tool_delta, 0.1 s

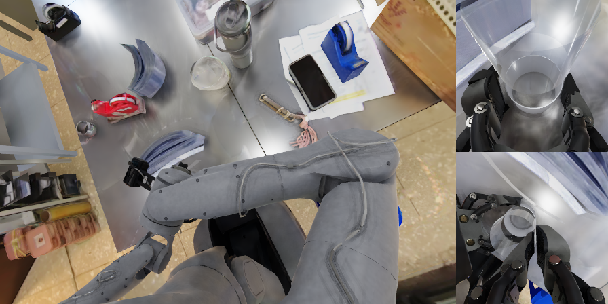R -273 559 -24, -38 91 15, 38 0 93, 2. L -284 654 -53, 30 37 88, 95 0 -33, 64. Camera 682, -21 97 7, 98 21 0

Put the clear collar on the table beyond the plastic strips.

R530524487498502503498 L502500492500500500486
